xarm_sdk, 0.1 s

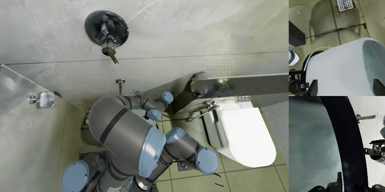R 151 -46 235, 82 0 58, -58 -1 82, 15. L 333 -49 499, -5 42 -91, 97 -18 -14, 87. Camera 121 26 1457, 34 -9 -94, -9 -99 6
right.set_servo_cartesian([151.2, -45.9, 234.9, 54.8, -0.4, 90.1])
right.set_gripper_position(143)
left.set_servo_cartesian([332.9, -48.9, 499.5, -171.2, -23.6, 76.2])
left.set_gripper_position(841)

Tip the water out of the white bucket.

right.set_servo_cartesian([151.2, -45.9, 234.9, 54.7, -0.3, 90.1])
right.set_gripper_position(0)
left.set_servo_cartesian([345.7, -62.4, 483.5, -172.0, -25.7, 79.6])
left.set_gripper_position(849)
